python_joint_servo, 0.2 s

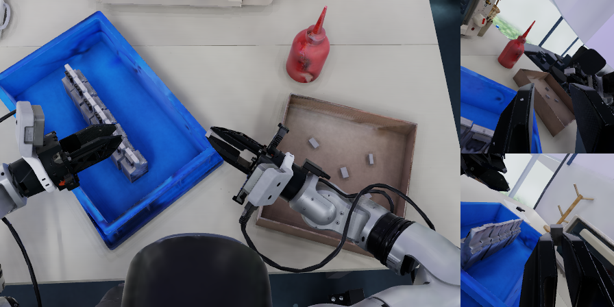R joints -46 -69 69 -13 19 -35 -17, 279 -29 162, 49 85 17, 64 -49 59, 8. L joints -14 33 27 -17 -67 64 -43, 278 106 164, 48 -88 3, -70 -35 63, 29. Camera -1 0 861, 34 -6 -94, -1 -100 6
right.servo_j([-0.804, -1.203, 1.196, -0.232, 0.338, -0.612, -0.303])
right.gripper.move(0.008)
left.servo_j([-0.245, 0.580, 0.463, -0.299, -1.163, 1.123, -0.751])
left.gripper.move(0.029)

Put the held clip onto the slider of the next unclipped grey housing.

right.servo_j([-0.801, -1.016, 1.187, -0.113, 0.389, -0.709, -0.326])
right.gripper.move(0.000)
left.servo_j([-0.258, 0.384, 0.499, -0.344, -1.385, 1.243, -0.487])
left.gripper.move(0.031)
